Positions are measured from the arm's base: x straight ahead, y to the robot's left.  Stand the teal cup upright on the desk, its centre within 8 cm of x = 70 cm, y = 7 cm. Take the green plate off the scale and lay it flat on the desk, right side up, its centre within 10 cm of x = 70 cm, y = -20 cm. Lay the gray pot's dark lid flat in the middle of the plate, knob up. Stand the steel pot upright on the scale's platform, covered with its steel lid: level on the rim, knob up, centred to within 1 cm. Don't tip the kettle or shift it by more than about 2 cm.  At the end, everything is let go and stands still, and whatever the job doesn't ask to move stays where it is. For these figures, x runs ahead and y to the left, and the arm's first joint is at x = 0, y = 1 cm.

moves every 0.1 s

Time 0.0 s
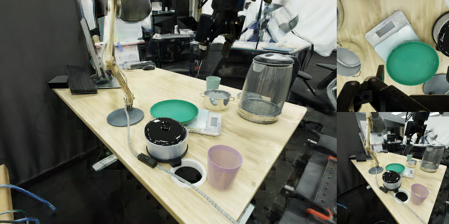C529 R530526369490599513421500439089e633425299

R505504517499500499500
R510508534499499499500
R515513554498498498500
R515515559498498498500
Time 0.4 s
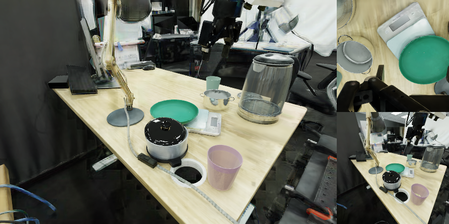C529 R536530384492599511422500438089e628425306

R515516560498498498500
R515516560498498498500
R515518558497498498500
R515518558497498498500
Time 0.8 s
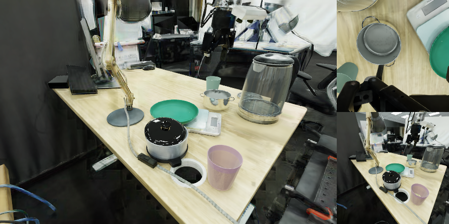C529 R543538410495600507423501436089e619428322

R515519557497498498500
R515520557498498499500
R514521557498498499500
R515522557497498498500
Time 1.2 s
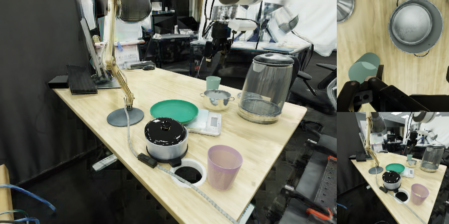C529 R550547434497600504425501434089e612435339

R514523556497498498500
R513523557497498498500
R512521549498498499500
R510517541498499499500
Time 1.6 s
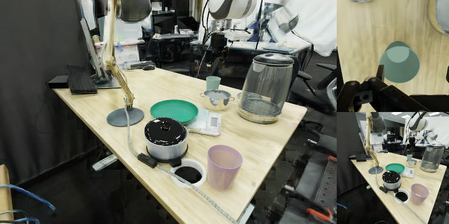C529 R556557456500600501426501432089e607447355

R504506520
R499500505
R497497497
R499499498
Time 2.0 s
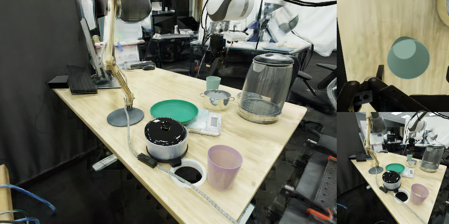C529 R556558459500600500427500432089e606450358

hold
hold
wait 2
R501514501
R502529503
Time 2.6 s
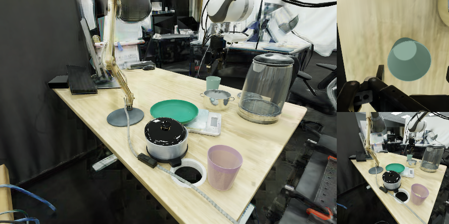C529 R556561459500600500427500432089e606451359

R501535503
R500529503
R499516500
R499512500
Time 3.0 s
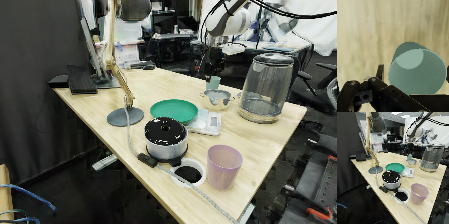C529 R557572460500600500426500432089e604456362

R499508500500500500460
R500503500500500500460
R500499500500500500460
R500499500499500500460
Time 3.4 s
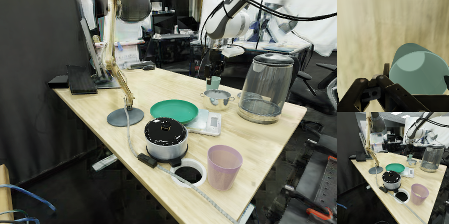C529 R557574460500600500426500432074e604456363

R500500500499500500460
R499499501500500500460
R499481500500499500460
R500463500
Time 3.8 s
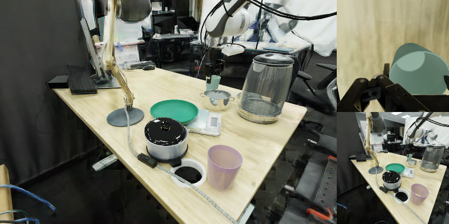C529 R556570460500600500427500432074e604455362

R501450499
R502453498
R501478499
R501496500
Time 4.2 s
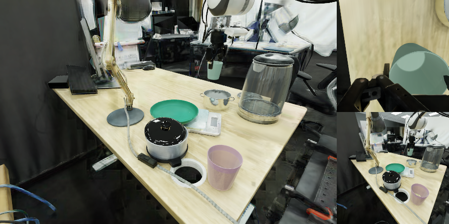C529 R556554460500600500427500432074e607449357

R501505501
R501502501
R501498500
hold
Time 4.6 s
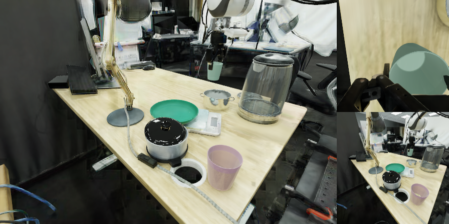C529 R556555460500600500427500432074e606450358

hold
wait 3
R484500490
R469499479
R453499468
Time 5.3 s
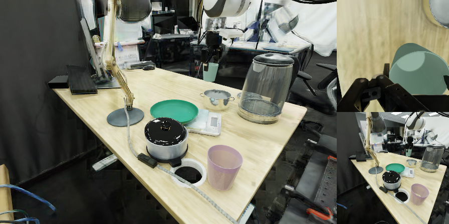C529 R547555454500600499427500432074e604449356

R450500464
R450505464
R451509465
R451513466
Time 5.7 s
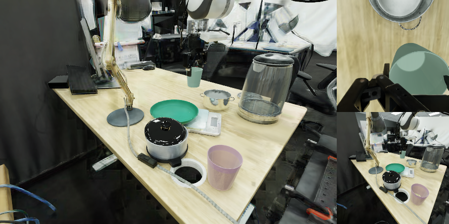C529 R526557437500600500427500431074e597450351

R451515467
R461522476
R472526484
R490527495
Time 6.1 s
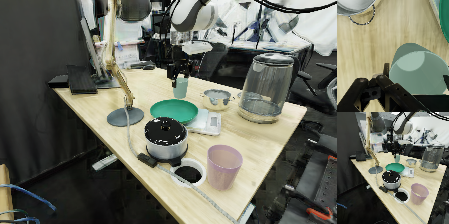C529 R511567427500600500427500432074e590454351

R498522500
R501515502
R500512501
R500506500
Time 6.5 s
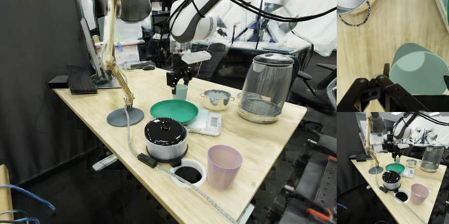C529 R511574427500600500427500432074e589457352

hold
R500500500500500500515
R500500500500500500515
R500500500500500500515
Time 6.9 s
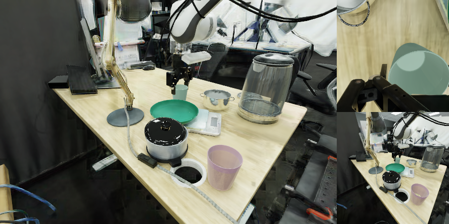C529 R511574427500600500427500432085e589457352

R500500500500500500508
hold
hold
R500481500
R500462499
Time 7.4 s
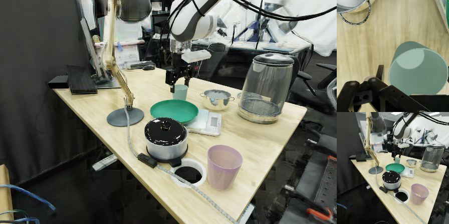C529 R511570428500600500427500432089e590455351

R507456487498503503460
R513467476495505505460
R524492458493507509460
R528502448491509512460
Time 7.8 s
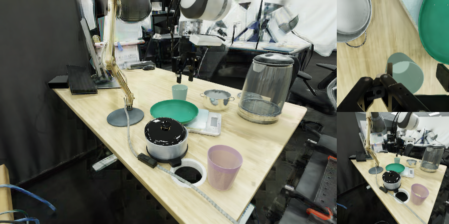C529 R517559416491599492421488439061e599444344

R528511448492509512461
R523513457493507511470
R510510478496503506480
R503503494499501502490
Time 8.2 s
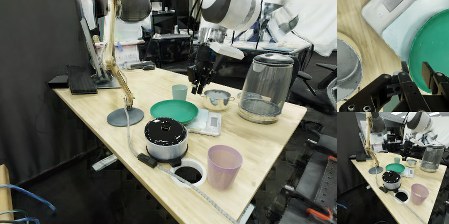C529 R525563401478597486419474448027e607436337

R497497502
hold
hold
hold
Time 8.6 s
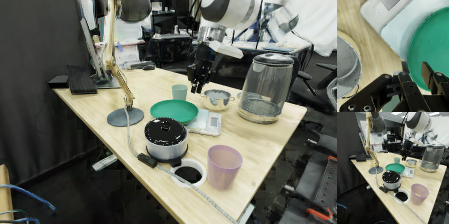C529 R525562402479597485419474448026e607436338

hold
hold
R497514498
R494528497
R492534497
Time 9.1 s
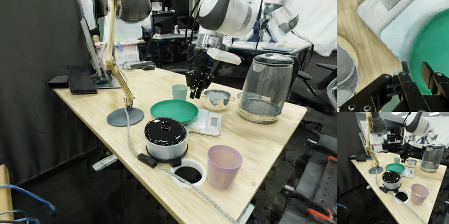C529 R524570401479597485419474448026e605438340

R493526498
R495513498
R496510498
R497507499500500501474
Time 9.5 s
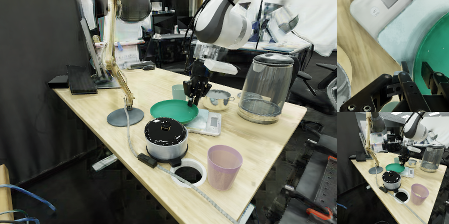C529 R522577400479597486419474448025e602441343

R498503500500500501474
R499499500500500500477
R500499499500499500487
hold
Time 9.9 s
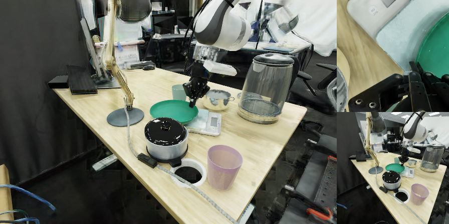C529 R521577400479597486419474448003e601442343

hold
R502493502
R503486504
R503478504
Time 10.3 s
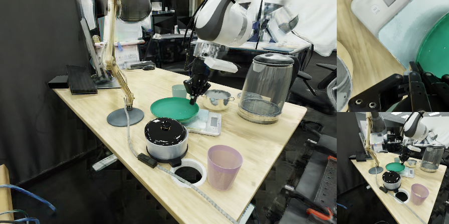C529 R522573401478597486419474447003e603440342

R503475503
R502473501
R501471501
R500483500
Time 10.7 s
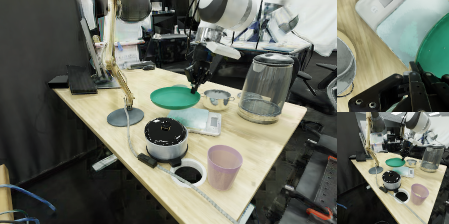C529 R522562401478597486419474447003e606437338

R501496500
R501505501
R500503502
hold
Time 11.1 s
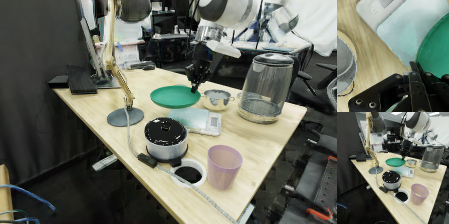C529 R523562401479597486419474447003e607436337

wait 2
R503487506
R506474512
R519472531
R528482546
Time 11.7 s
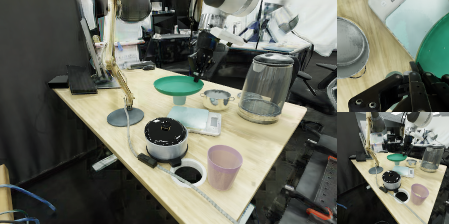C529 R528552411478597486419474447003e609435338

R533497557
R530501556
R529501552
R530502552
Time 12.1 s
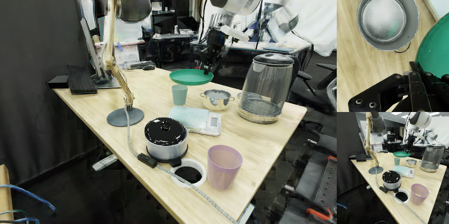C529 R542552434478597486419474447003e611441348

R532506553
R531508554
R531511553
R531511552
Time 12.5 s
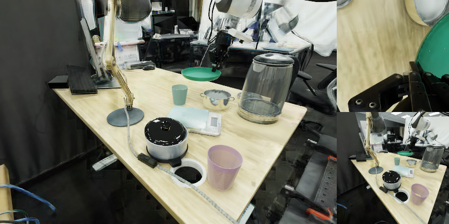C529 R556556457478597486419474448003e612451361

R531516550
R531520549
R526526542
R522529536
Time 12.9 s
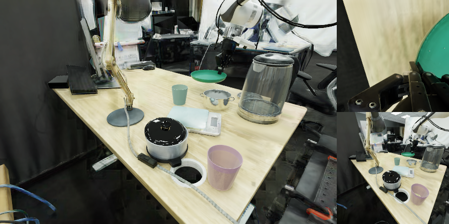C529 R569566476478597486419474448003e614467374

R510531520
R503532508
R497528500
R498523501
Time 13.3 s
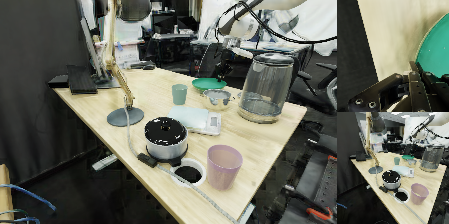C529 R571579480479597485419474447003e614477379

R499516500
R499512501
R498506501
R498502501
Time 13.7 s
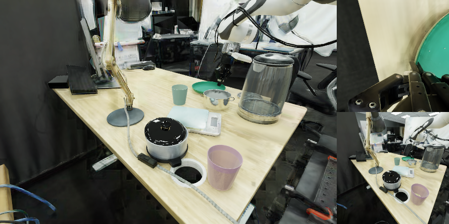C529 R571583480479597485419474447003e614479380

R499500500500500501524
R499500500500500500524
R499500500500500500521
R499500499500500500512
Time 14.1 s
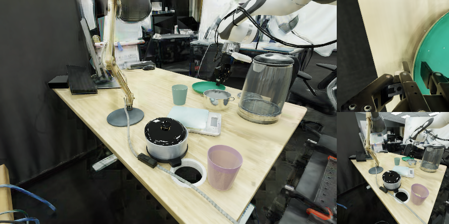C529 R571583480479597486419474447025e614479380

hold
hold
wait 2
R503484501
R505468502
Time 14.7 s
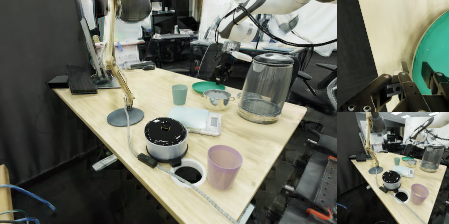C529 R571579480478597486419474447027e614477379

R501461490502491499506
R494468479503481498506
R485483468505475497500
R483488467506473497500
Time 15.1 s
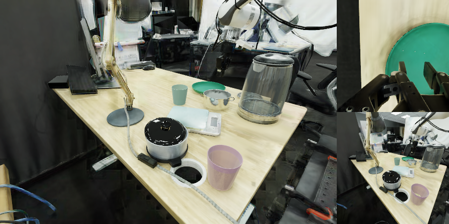C529 R568567471485598486438479425033e613464372

R482489461507472497500
R480488457507472497500
R479490455507472497500
R480492457506472497500
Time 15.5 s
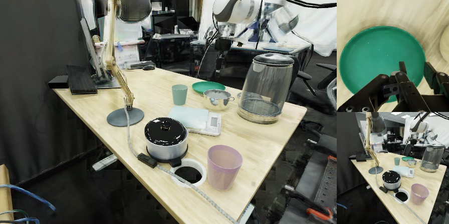C529 R558562453494599491475490404033e612450360

R481495459506472497500
R481495460506472497500
R482498463506474498500
R484499466506476498500
